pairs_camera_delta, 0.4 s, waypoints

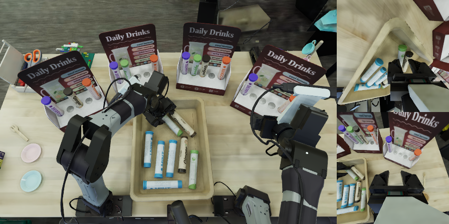R 336 21 713, 10 -33 94, 99 11 -7, 48. L -11 17 873, 30 28 91, 71 -71 -2, 36. Camera 844, -2 -43 -90

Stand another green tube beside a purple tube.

R: position x=+0 y=+0 z=+0 rotation rx=+0.1 ry=+0.0 rz=+0.0 grip=+1 | L: position x=-2 y=+11 z=+19 rotation rx=-0.8 ry=+1.0 rz=+0.5 grip=-1
